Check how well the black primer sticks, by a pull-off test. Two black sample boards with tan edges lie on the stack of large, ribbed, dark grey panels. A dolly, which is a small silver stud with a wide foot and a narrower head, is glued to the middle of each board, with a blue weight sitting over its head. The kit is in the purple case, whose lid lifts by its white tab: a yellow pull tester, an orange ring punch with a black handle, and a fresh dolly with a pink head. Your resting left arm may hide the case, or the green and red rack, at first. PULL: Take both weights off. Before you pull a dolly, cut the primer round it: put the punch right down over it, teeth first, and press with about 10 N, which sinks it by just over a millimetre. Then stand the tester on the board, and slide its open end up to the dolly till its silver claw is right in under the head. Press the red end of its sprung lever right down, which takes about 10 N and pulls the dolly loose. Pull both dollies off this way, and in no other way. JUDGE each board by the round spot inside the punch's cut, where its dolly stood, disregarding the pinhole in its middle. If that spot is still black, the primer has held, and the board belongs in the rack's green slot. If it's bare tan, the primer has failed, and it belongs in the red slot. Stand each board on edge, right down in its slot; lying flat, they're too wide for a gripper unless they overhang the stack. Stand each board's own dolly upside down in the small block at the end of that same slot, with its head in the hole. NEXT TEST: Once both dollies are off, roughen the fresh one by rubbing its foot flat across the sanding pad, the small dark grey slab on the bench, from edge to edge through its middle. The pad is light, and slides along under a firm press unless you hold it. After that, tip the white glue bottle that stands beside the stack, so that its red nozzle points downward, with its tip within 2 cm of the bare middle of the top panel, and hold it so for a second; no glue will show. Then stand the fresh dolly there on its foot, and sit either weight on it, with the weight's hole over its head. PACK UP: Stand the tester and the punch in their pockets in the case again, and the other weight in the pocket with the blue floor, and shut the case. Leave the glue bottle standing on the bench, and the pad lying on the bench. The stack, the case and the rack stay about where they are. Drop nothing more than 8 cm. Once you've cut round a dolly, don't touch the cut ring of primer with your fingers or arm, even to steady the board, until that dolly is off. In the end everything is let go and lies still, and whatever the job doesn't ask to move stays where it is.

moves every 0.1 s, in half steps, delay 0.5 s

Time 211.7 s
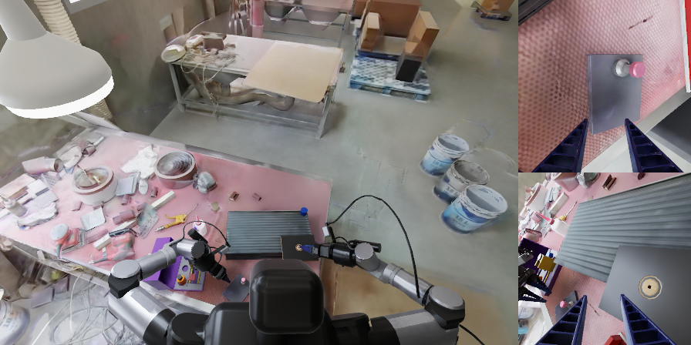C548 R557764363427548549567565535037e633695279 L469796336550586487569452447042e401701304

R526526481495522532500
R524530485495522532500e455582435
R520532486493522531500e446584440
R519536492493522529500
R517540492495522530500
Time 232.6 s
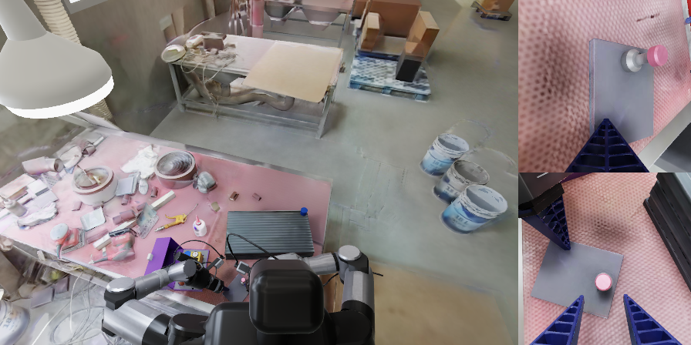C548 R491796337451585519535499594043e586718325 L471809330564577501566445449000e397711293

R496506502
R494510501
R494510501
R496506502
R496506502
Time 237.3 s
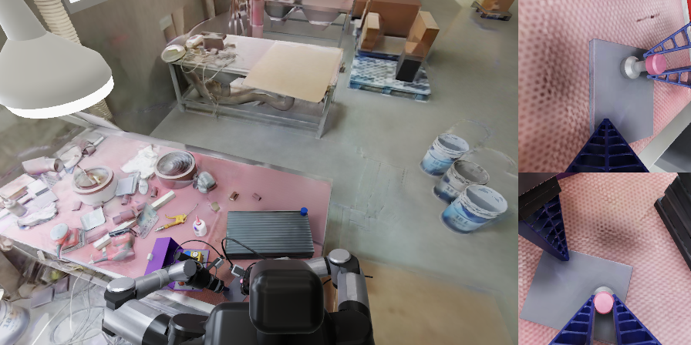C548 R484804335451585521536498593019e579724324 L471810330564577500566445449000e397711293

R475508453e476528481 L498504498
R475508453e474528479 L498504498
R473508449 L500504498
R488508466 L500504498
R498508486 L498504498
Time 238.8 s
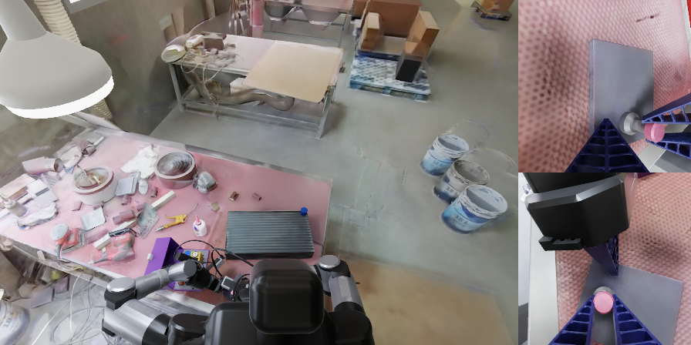C548 R477804326450584519534499594019e573729321 L471810330564577501566445449000e397711293

R531508530e521500496 L498504498
R522510521e513504493 L498504498
R517510514 L498504498
R517510514 L498506498
R520510518 L498506498
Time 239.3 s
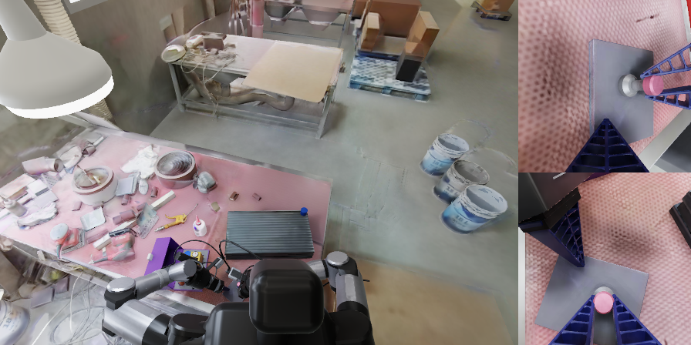C548 R484804335450584519534499594019e579726323 L471810330564577501566445449000e397711293

R522510519 L498504498
R522508519 L498504498
R520508518 L498504498
R518510516 L498504498
R515510512 L498506498
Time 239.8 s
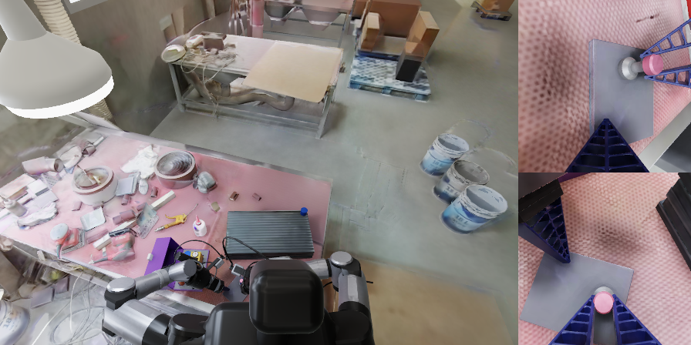C548 R486804338449584519534500594019e582725323 L471810330564577501566445449000e397711293

R515508510 L498506498
R515508508 L498504498
R513508507 L498504498
R500500500500500500490 L498504498
L498504498
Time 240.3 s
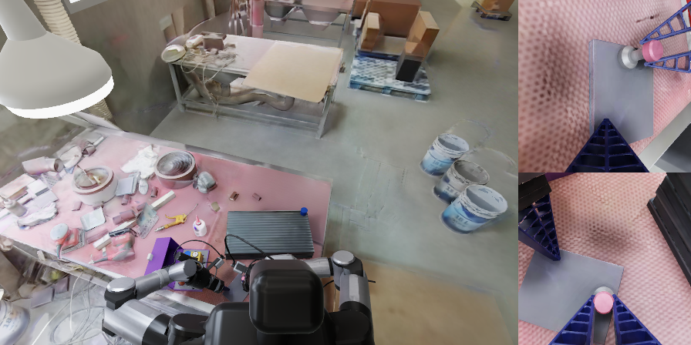C548 R487804340450584519534499594019e583724323 L471810330564577501566445449000e397711293

L498506498
L498504498
L498504498
L498504498
L498504498
L498506498
L498506498
L498504498
L498504498
L498504498
R500488500 L498490498
R500476500 L498476498
R521444508500504500490 L482446498
R543418515500508502490 L470422501
R525444513502506502490 L481450504
R498480500 L500484502
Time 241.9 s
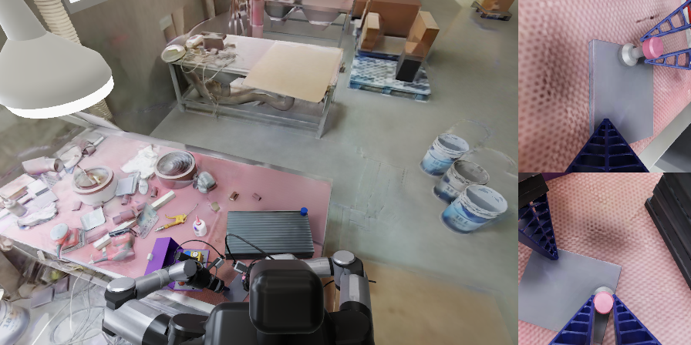C548 R488804340451585519535499594019e584723323 L471809330564577501567445450000e397709293

R492494495 L504498498
R494494497 L502498498
R494494499
R494496499
R494496499
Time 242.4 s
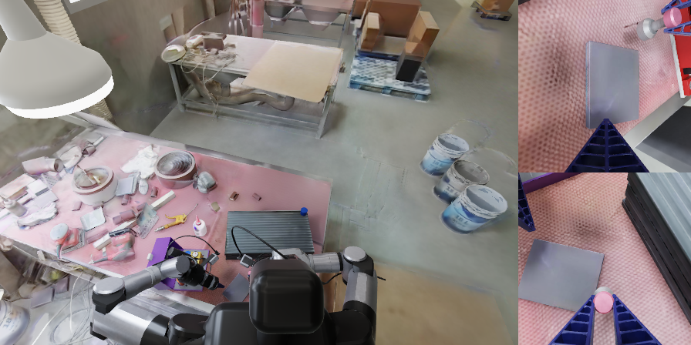C548 R495793343452585521539499592019e590717324 L466798330564577501567445450000e393701290

R494496499
R494496499
R494496499
R496496500
R496496500
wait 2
R525486507500504502490 L495480510502496500540
R551474516500510502490 L490460521506492503540
R562472519500512500490 L487450529508488505540
R538482506500506500490 L496466520506494505540
R539482508500508500490 L507482525508492505540
R555476512498512502490 L514486538509484507525
R564474519500512500490 L518482542511482509508
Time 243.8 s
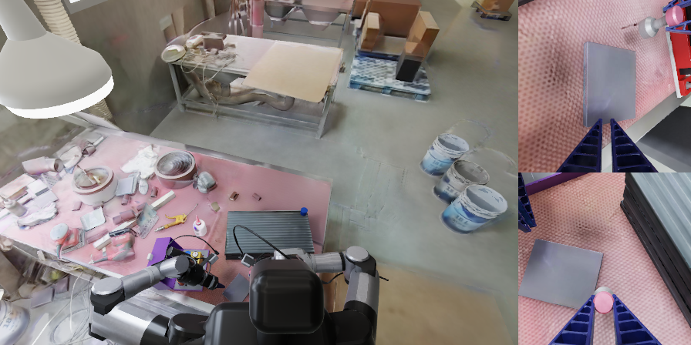C548 R500790344452585524542499591019e594715323 L465794331563578504569446451031e393699290

R539484510500508500490 L513486526508490505500
R537484508498508500490e533490477 L511488525508490503500
R553478512498510502490e543482471 L504490539509482507500
R566474519500512500490 L511482543511482507500
R541482509500508500490 L509488527508490505500
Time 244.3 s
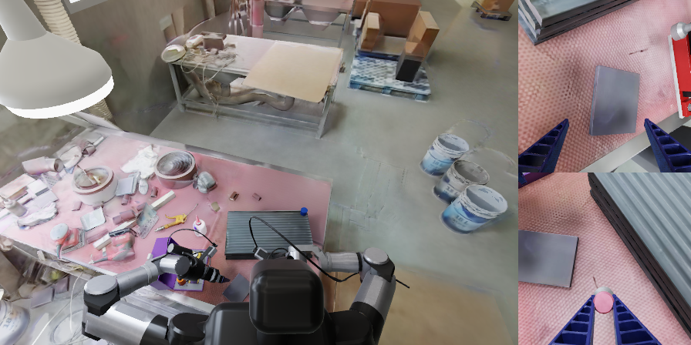C548 R514784348455585528550499586019e605709319 L466789339556581517578455458084e392692290

R539482508500508500490 L507490525508492505500
R553478512498510500490 L500492538509484507500
R564474519500512500490 L503488543511482507500e504524504
R539482510500508502490 L503494525508488505500e502520500
R539484510500508500490 L499496524506488505500
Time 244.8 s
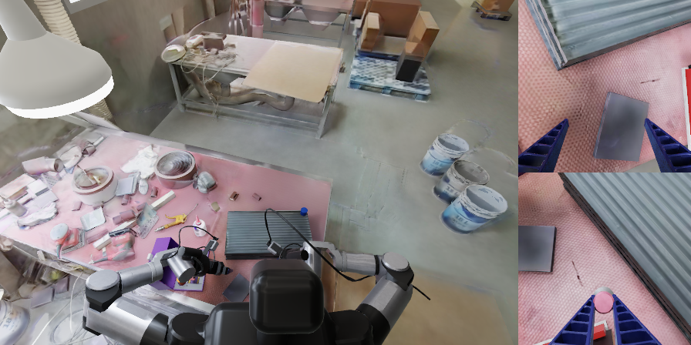C548 R526778352457585531557499582019e615702313 L468786347549582529585461465084e393691292

R553478514500510500490 L492496537507484507500
R566474519500512500490 L493494544511482507500
R541482511500508500490 L497498528508488505500
R541482513500510500490 L495498526506490505500
R553478514498512500490 L484498538509484507500
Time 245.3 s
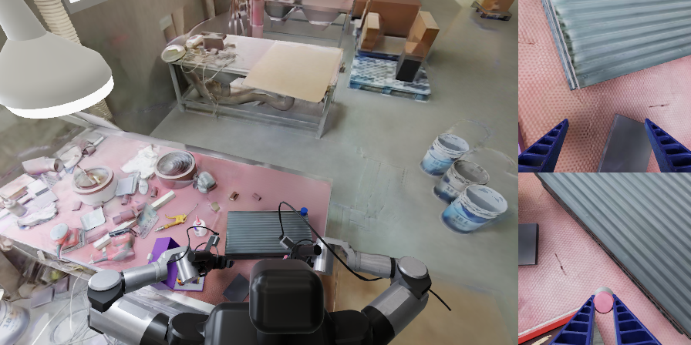C548 R538773355459585534564500577019e622694306 L467784356538582542592470476084e394694294

R566474519500512498490 L481498546511480507500
R543482513500508500490e513486473 L489502529506488505500
R543484513500510500490e511488473 L487500529506488505500
R555478514500512500490 L478500540509482509500
R566472521500512500490 L479500544511480509500
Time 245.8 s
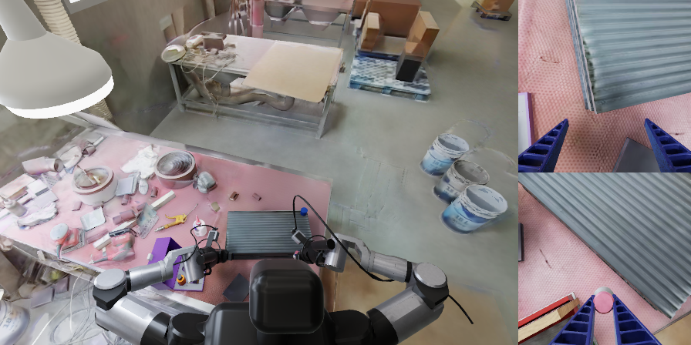C548 R552767359463585538571500570019e627687299 L465783366526580553596477486084e396699296

R543484513500508500490 L487502527506488505500
R517496506 L476504534507484507500
L460504554515472512500e523546513
L476502534509482507500e517536506
L473508529507482507500
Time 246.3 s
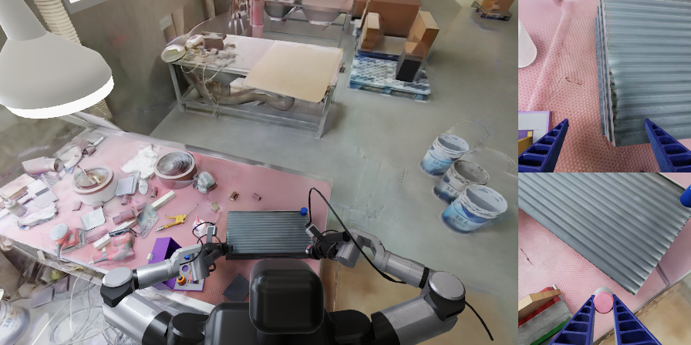C548 R566761362467585541577500564019e630681292 L460783375512577563599485500084e399705299

L455508547515474512500
L447514546515470512500
L441518540513468513500
L465512522507482509500
L470510519507484507500
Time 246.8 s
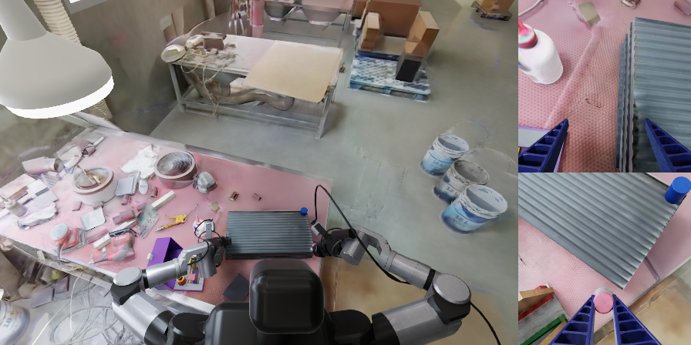C548 R568761363468585541578499562019e631679290 L453784385495571570598491516084e404713302

L459508526511480509500
L459514522509482509500
L477508512506490505500e512520497
L481506508504492502500e511518495
L477506510506490503500
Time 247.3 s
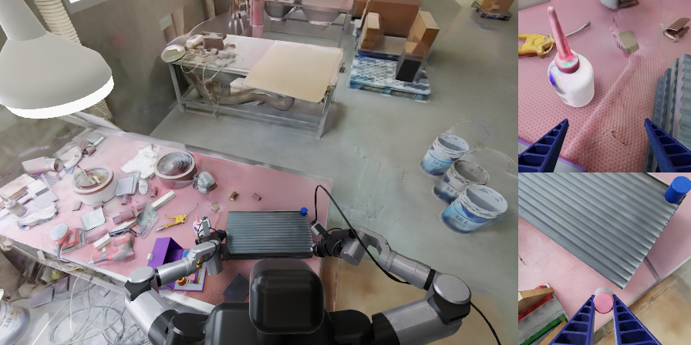C548 R568761363468585542578499562019e631679290 L442787394472562574593497537084e410720305

L477506510506490505500
L481508506504492504500
L485506504502492502500
L487504505502494502500
L489502509504496502500
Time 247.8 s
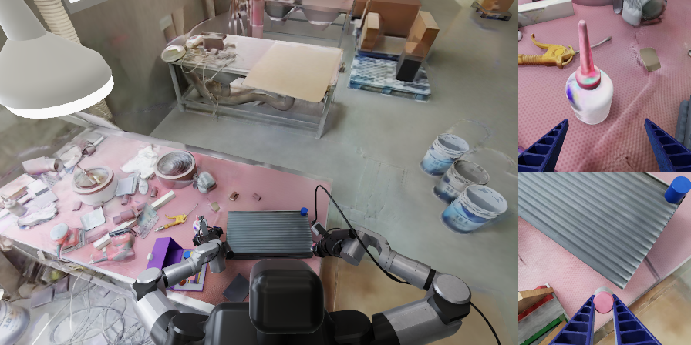C548 R568761363468585542578499562019e631679290 L435789398461556574588499547084e415725306

L489500509504494502500
L491502507504494502500
L495500506
hold
hold
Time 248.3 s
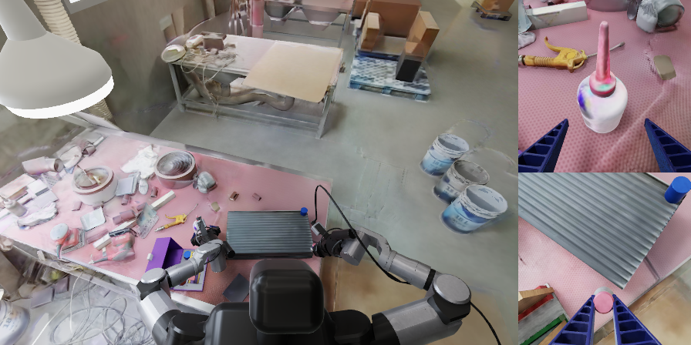C548 R568761363468585542578499562019e631679290 L431790399455553572585500552084e417727307

hold
hold
hold
hold
L498504504
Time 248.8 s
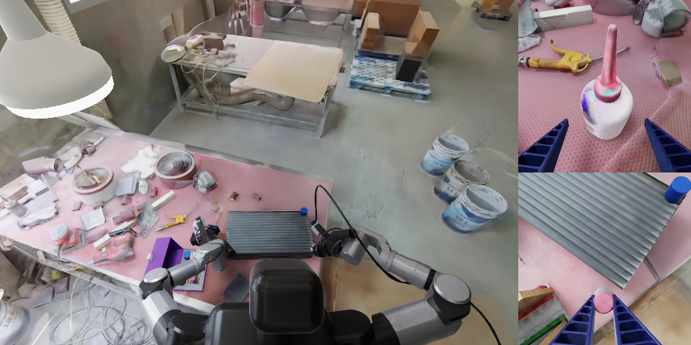C548 R568761363468585542578499562019e631679290 L429791400453551572584500555084e419728307

L497510506
L500510504
L500512504
L497512506
L497512506
L497510506
L499512506
L499510506
L499510506
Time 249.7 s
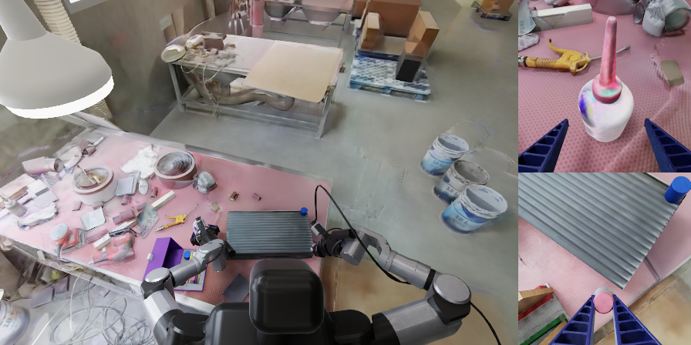C548 R568761363468585542578499562019e631679290 L429793401453551572584500555084e420729307

L497512506
L498510504
L498510504
L497512506
L497512506
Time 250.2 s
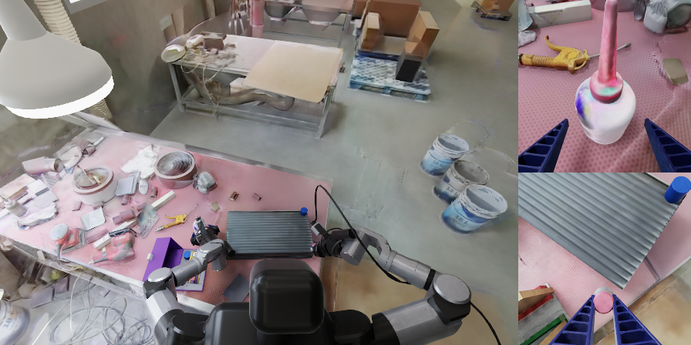C548 R568761363468585542578499562019e631679290 L428796402453551572584500555084e421730308

L497510506
L497512506
L497510506
L495510506
L497510508
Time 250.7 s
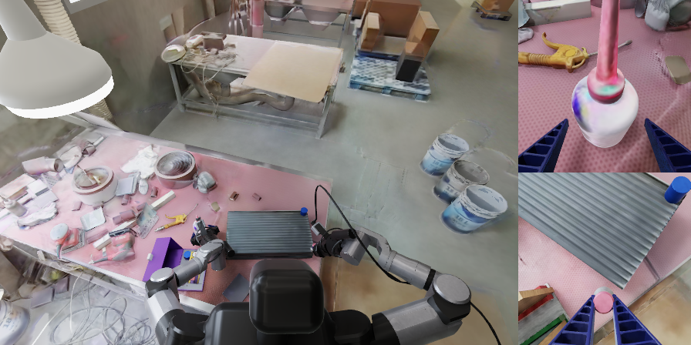C548 R568761363468585542578499562019e631679290 L427799403453551572584500555084e423731308

L497510506
L497510506
L497512506
L498510504
L497510506
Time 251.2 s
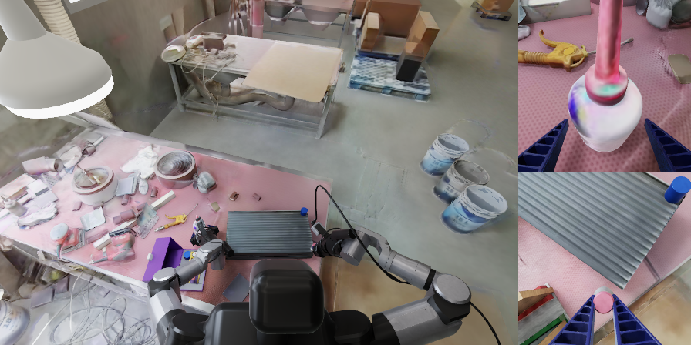C548 R568761363468585542578499562019e631679290 L426802405453551572584500555084e425732309

L497512508
L497510506
L496510504
L497512506
L497510506
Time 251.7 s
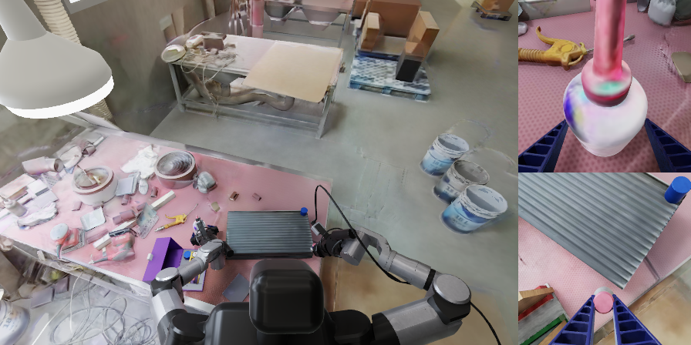C548 R568761363468585542578499562019e631679290 L426804406453551572584500555084e427733309

L498504504
hold
hold
hold
L502500500500500500462
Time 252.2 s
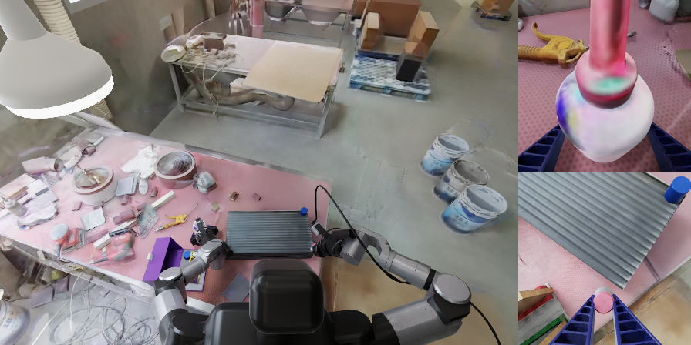C548 R568761363468585542578499562019e631679290 L425807408453551572584500555084e429734310

L502500500500500500462
L502500500500500500476
L502500500500500500482
L502500500500500500482
L502500500500502500482
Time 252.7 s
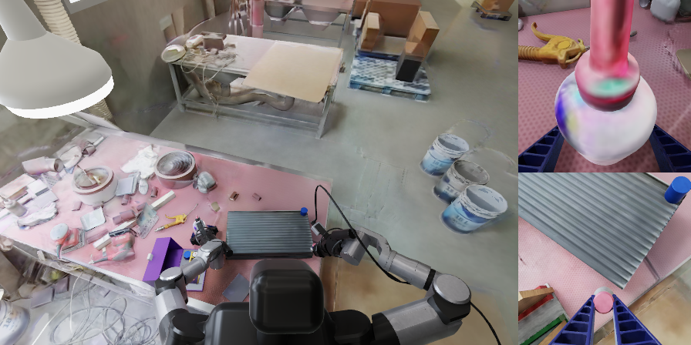C548 R568761363468585542578499562019e631679290 L425807408453551572584500555070e429734310

L502478500
L502456500
L498426502
L502408502
L504394504
L506392505
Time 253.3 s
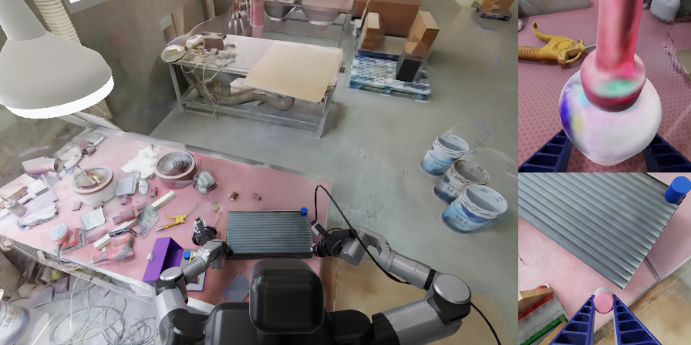C548 R568761363468585542578499562019e631679290 L425806407453551572584501554064e427732310

L505390507e470466499
L506390505e476470499
L502436502
L500478504
hold
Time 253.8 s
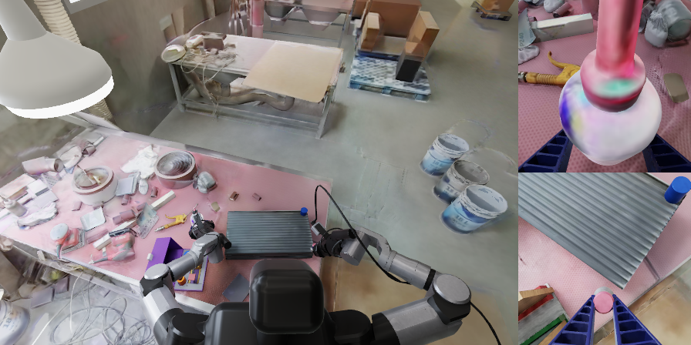C548 R568761363468585542578499562019e631679290 L424784407453551571584501555064e418724310

hold
hold
L516490500498508514490
L532482501499518528490
L544478505501524530490
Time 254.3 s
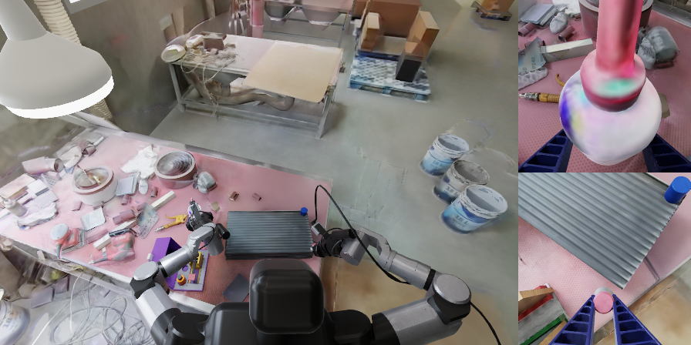C548 R568761363468585542578499562019e631679290 L425770408453551572584501554064e415719310

L538478502499522530490
L538478502499522530490
L540478504501522530490
L540478504501522530490
L540478502499522530490
L540476502500522532490
L540478504500522532490
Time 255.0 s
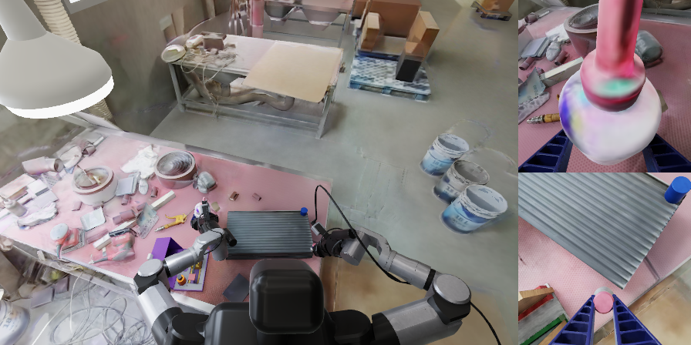C548 R568761363468585542578499562019e631679290 L433765408455539580589526537064e416719312

L540480502499522530490
L540476502501522530490e500498502
L538476504501522530490e500498500
L538482502499522530490
L540480502501522530490
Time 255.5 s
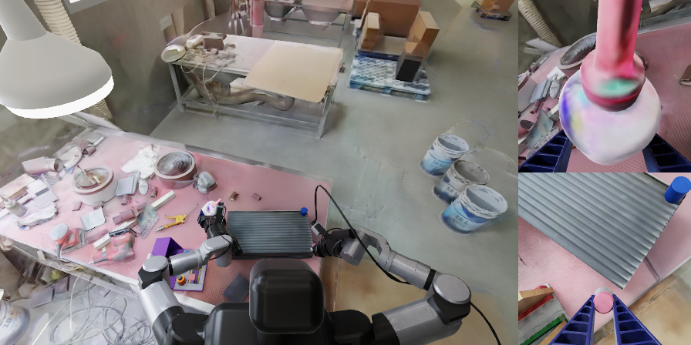C548 R568761363468585542578499562019e631679290 L443760409463527589583552519064e418717314

L538476504501522530490
L538480504500522532490
L540478504502520532490
L540482502502518532490
L542480503502520532490
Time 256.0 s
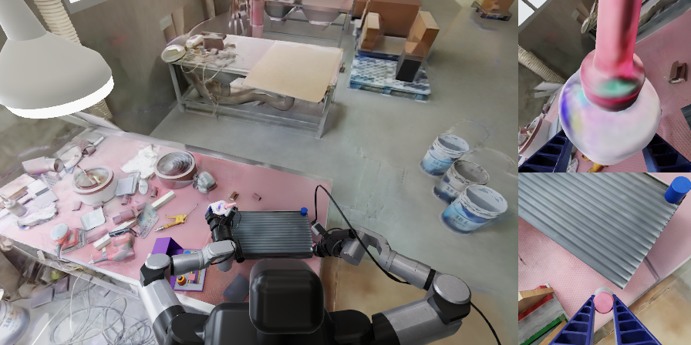C548 R568761363468585542578499562019e631679290 L454755410475518595567574503064e419715316

L544482503502520532490
L542482505504518533490
L542484503504516533490e509498507
L542484503504516533490e510500505
L540488504506516533490
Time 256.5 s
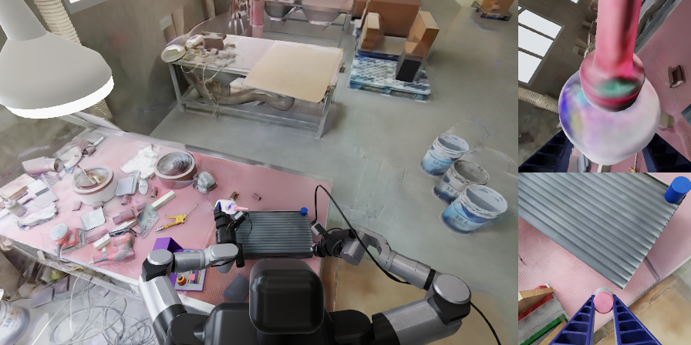C548 R568761363468585542578499562019e631679290 L464750410489513599540591493064e420712318

L540488504508516533490
L542488505508514533490
L544488505508514533490
L544490505508514535490
L542492505510512535490
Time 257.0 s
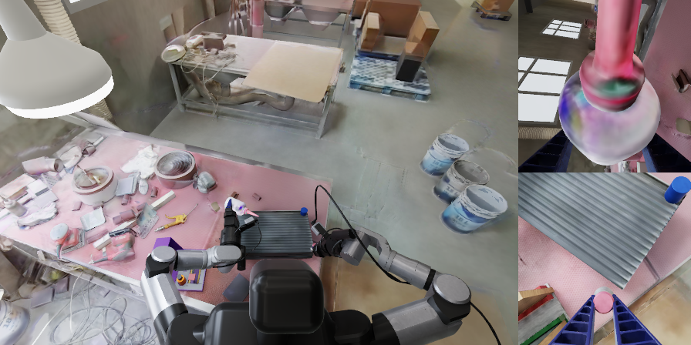C548 R568761363468585542578499562019e631679290 L475747411502507600508599493064e423710320

L542492505512512534490
L542492505512512534490
L542494505512512534490
L544494505512512534490e518508504
L542496505514510534490e518514502
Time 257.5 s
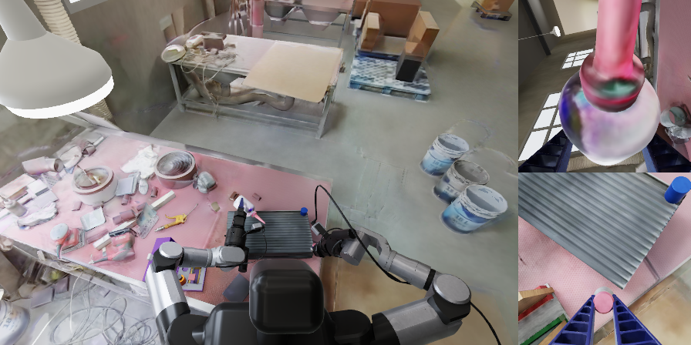C548 R568761363468585542578499562019e631679290 L486745412514502599475597501064e427708324

L538500504515508532490
L540502504517510532490
L542498505519510532490
L542500505516508534490
L542498505517510532490e514520498
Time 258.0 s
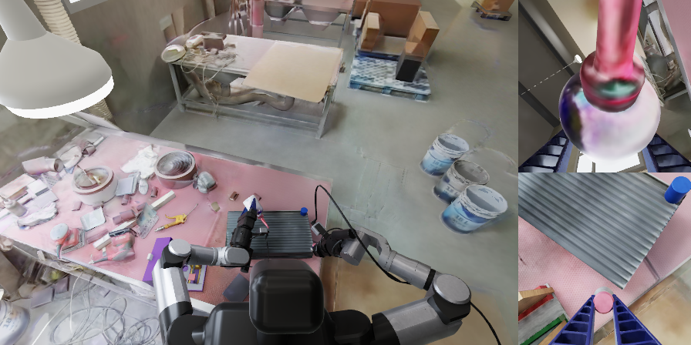C548 R568761363468585542578499562019e631679290 L498744412525497597447583516064e433708326

L542496505519510532490e511524495
L534506506517506530490
L542502505517508532490
L542500507516510534490
L538496506517508530490e512512497
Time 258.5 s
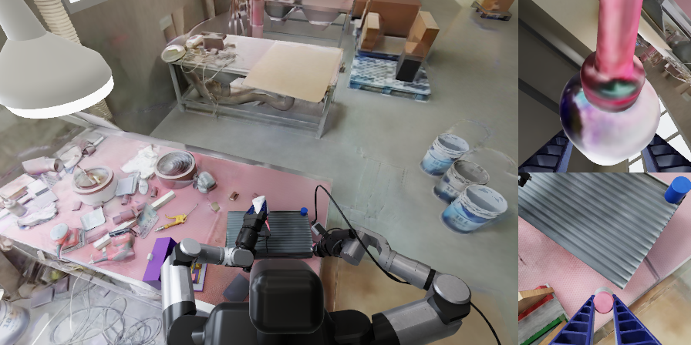C548 R568761363468585542578499562020e631679290 L511744413537492592427558535064e440710328

L530498505515506524490e507520495
L522502504510504515490
L510500503505502511490
L510498503505502509490
L512496503507502511490e500508496
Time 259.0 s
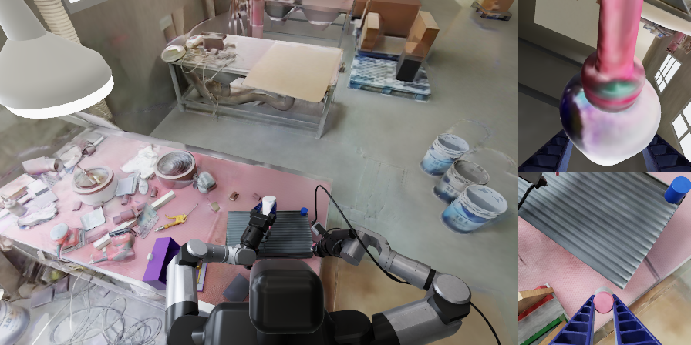C548 R568761363468585542578499562020e631679290 L521745413547491588417527548064e444712328

L516498502507504511490e498510496
L510500503505502509490
L510500503505502511490
L514498502505502511490
L508496503504500504490
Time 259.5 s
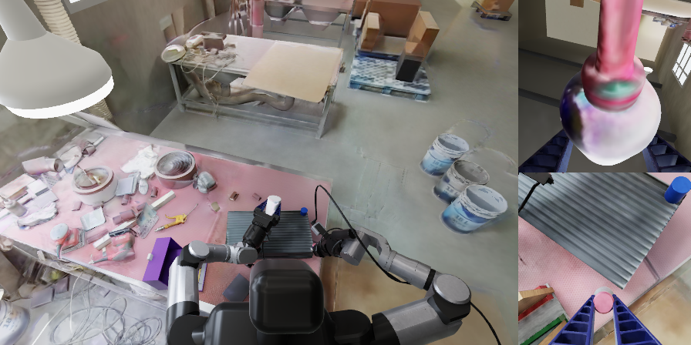C548 R568761363468585542578499562020e631679290 L526746414552491585416514552064e446714328

L502496502
L498496502
L498496502
L498496502
L498496502
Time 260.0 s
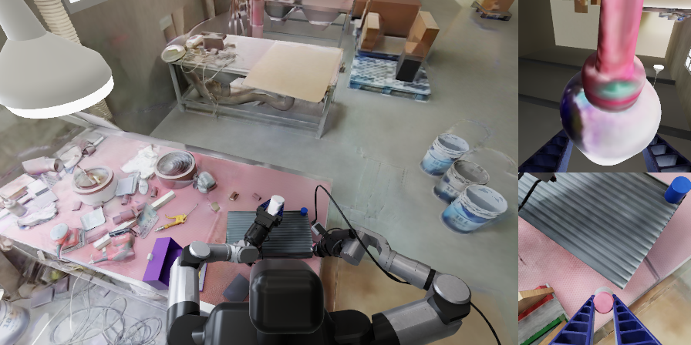C548 R568761363468585542578499562020e631679290 L529746414554492584416505554064e447715327

L498496502
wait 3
L500506502
L500512502
L500514500
L500516498
L500516498
L500516500e497520492
L498516500e497522490
L498518502
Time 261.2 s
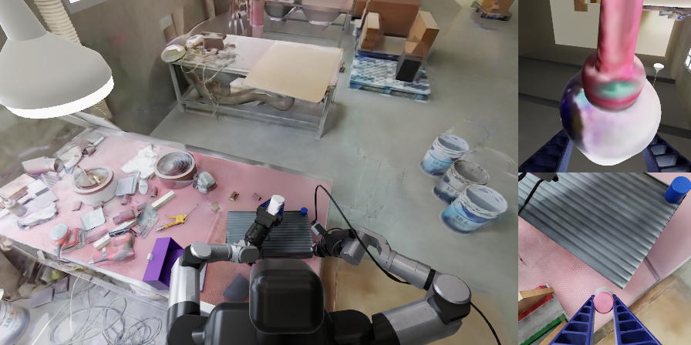C548 R568761363468585542578499562020e631679290 L529747414554492584416506554064e448716327

L500514500
L500514500
L500518500
L500518498
L500510498
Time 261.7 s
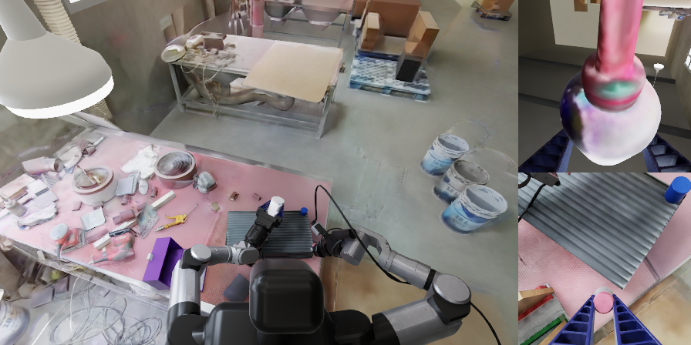C548 R568761363468585542578499562020e631679290 L529750414554492584416506554064e448719326

L500506498
L500504498
L500504500
L500504500
L500504498
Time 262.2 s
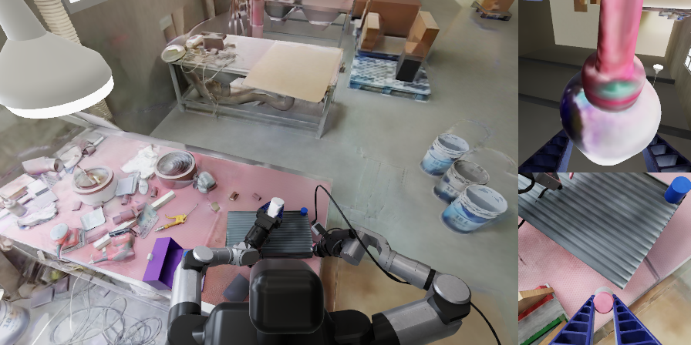C548 R568761363468585542578499562020e631679290 L529752415554492584416506554064e450721325

L500504498
L500504498
L500504498
L500504498
L500504498
L500504498
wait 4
L500478500493496487490
L500456500487492472490
L496450500484492466490
L488458501484492466490
L472472501484490466490
L462486498484490466490
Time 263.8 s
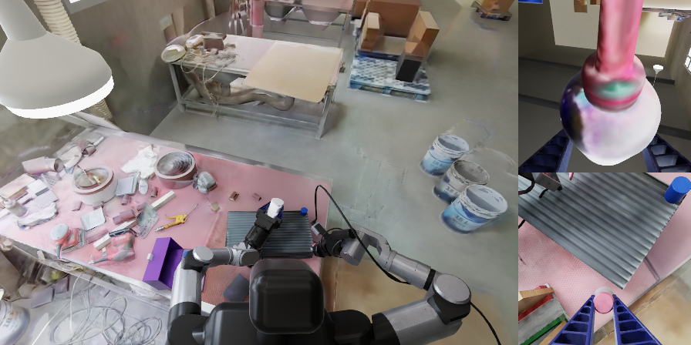C548 R568761363468585542578499562020e631679290 L528752414552492585416510553064e449720325

L452494497484490466490
L450496497484490466490
L448498496484490466490
L450498497484492466490
L448498496481490468490
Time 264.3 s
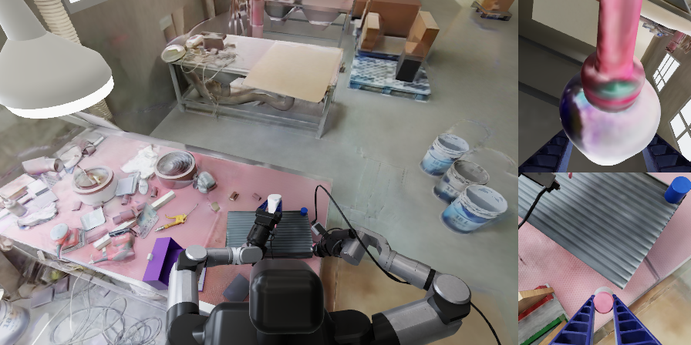C548 R568761363468585542578499562020e631679290 L523743414542491590420543541064e444720325

L448498496481490468490
L452496497486492466490e468514480
L450498499486490466490e468514478
L450502497484490466490
L450500497486490466490
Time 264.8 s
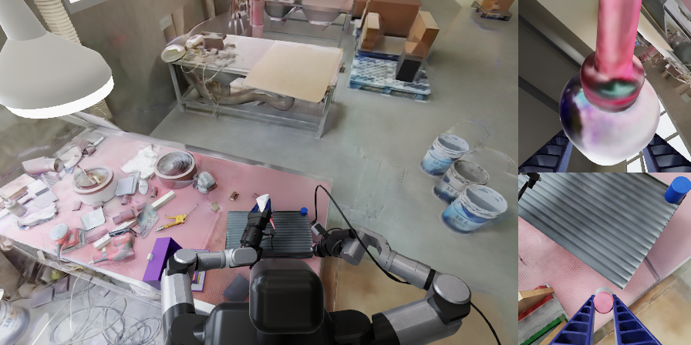C548 R568761363468585542578499562020e631679290 L509743414530495595434571525064e436722321

L450502497488488464490
L450504497488488464490
L452506497488488466490
L450506499490488467490
L454506497492486465490
